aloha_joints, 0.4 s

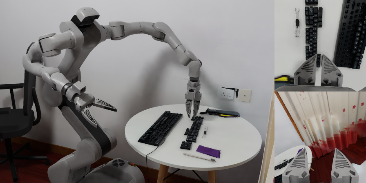R joints -123 16 13 -168 20 -29 10, 357 -273 244, 94 -2 -35, -12 -95 -28, 119. L joints -46 61 125 -88 -26 33 -53, 506 397 33, 1 0 -100, -97 -25 -1, 23. Base. Camera 1195 -1260 842, -52 78 -34, 83 56 0
[-0.795, 1.072, 2.180, -1.541, -0.459, 0.578, -0.924, 0.19, -2.144, 0.272, 0.219, -2.939, 0.354, -0.501, 0.172, 0.99, 0.000, 0.000, 0.000]

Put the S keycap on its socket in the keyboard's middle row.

[-0.788, 1.088, 2.186, -1.580, -0.462, 0.592, -0.896, 0.19, -2.144, 0.272, 0.219, -2.939, 0.354, -0.501, 0.172, 0.99, 0.000, 0.000, 0.000]
